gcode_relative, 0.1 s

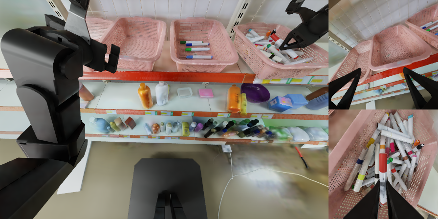R 629 -433 112, 44 -6 -90, 54 -78 32, 12. L 529 216 171, 93 0 -37, -15 -91 -39, 99. Base. Camera 218 26 338, 50 0 -87, 1 -100 0

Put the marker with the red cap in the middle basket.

T1 G91 G1 X2.0 Y2.5 Z5.9 A-0.9 B-0.7 C0.6 S0.0
